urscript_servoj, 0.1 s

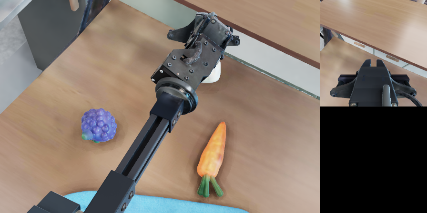R joints 9 24 -17 27 40 -34, 491 126 117, 62 34 -70, 48 -88 0, 14. Camera 77 -89 698, 41 29 -86, 58 -82 0
servoj([0.1554, 0.4150, -0.3012, 0.4636, 0.6964, -0.5851])
rq_move(189)

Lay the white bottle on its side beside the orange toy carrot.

rq_move(255)
